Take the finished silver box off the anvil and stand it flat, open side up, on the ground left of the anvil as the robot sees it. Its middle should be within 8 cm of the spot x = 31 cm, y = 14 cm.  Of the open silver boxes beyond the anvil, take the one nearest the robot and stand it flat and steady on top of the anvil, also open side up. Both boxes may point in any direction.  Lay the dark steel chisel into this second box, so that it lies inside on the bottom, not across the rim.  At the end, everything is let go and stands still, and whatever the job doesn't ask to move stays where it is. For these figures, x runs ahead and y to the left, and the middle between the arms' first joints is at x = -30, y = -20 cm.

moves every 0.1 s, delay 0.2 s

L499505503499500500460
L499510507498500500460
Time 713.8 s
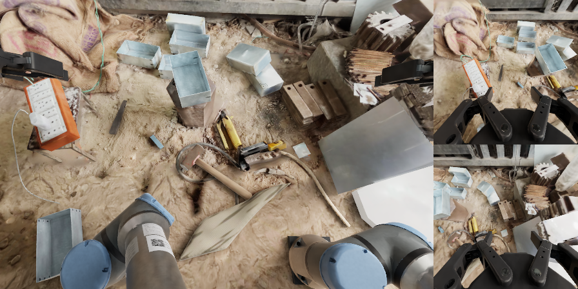C566 R594584323500587549600501499087 L411584325500587549600500500087

L498514510497501500460
L498514510497501501473
L497514510497501501488
L498514510497500501500
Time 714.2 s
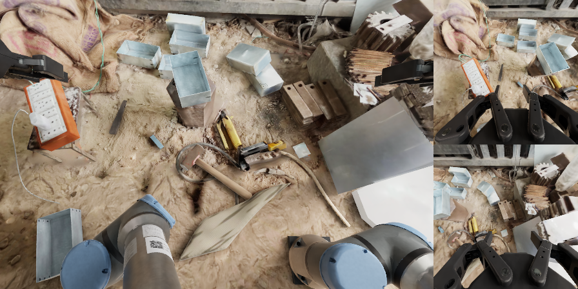C566 R594584323500587549600501499087 L410587328500589547600500500051

L498510507
L499510507497500500500
L498511508497501500500
L498514510496501500500
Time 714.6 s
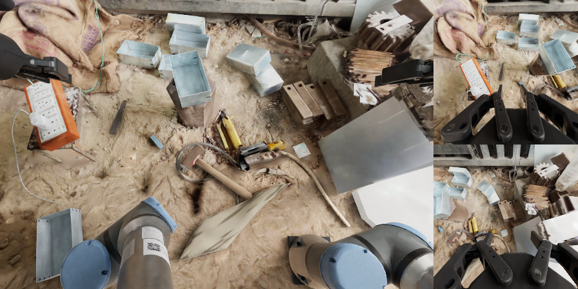C566 R594584323500587549600501499087 L410591331499590544600501500044

L498513510497501501500
L498514510496501501500
L498514510496501500500
L498513510496501500500
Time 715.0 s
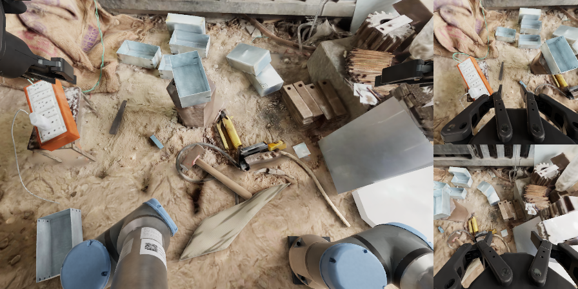C566 R594584323500587549600501499087 L409596334499592540600502499044

L499509508
L498509508497501501500
L498510508497500501500
L498514510495501501500
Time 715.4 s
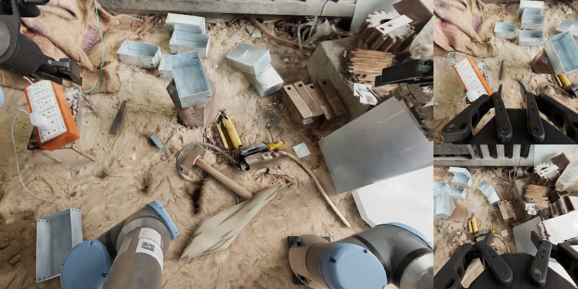C566 R594584323500587549600501499087 L408600337499593536600502497044

L498513510496501501500
L497513510496501500500
L497512510496501501500
L498512510496501501500
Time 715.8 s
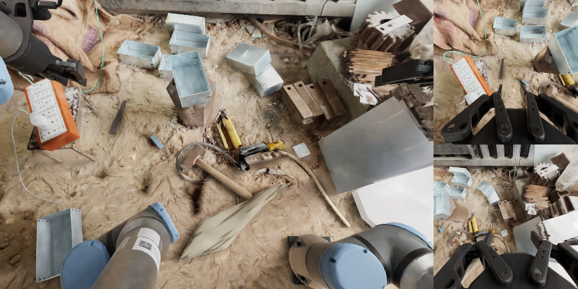C566 R594584323500587549600501499087 L408605340499595531600502496044

L499509508497501501500
L498509508497500500500
L498510509496500500500
L498513510495501501500
